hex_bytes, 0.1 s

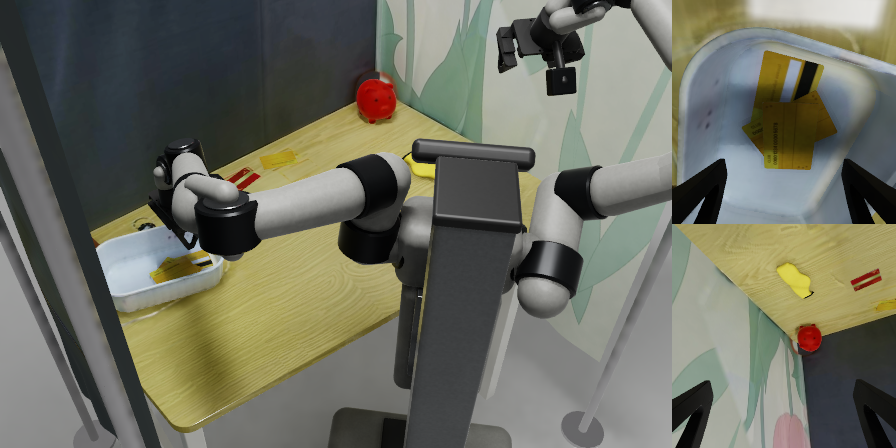R 332 591 1069, -11 87 49, -98 -1 -20, 89. L -313 938 1006, -3 100 -1, 63 1 -77, 73. Base. Camera 1031, 0 67 74, 100 0 0

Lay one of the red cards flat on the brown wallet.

80080080080080080002F8BE7E57F08047D48052F2800800800
